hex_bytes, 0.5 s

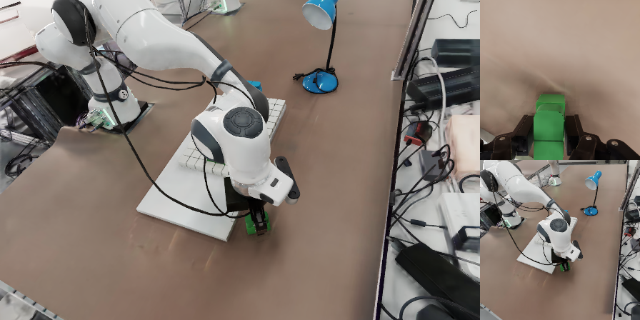R -37 691 372, 0 100 0, 19 0 -98, 31. Camera 722, -9 75 65, 99 12 0

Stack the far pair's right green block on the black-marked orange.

7DA7A05DA7FB801833FFD
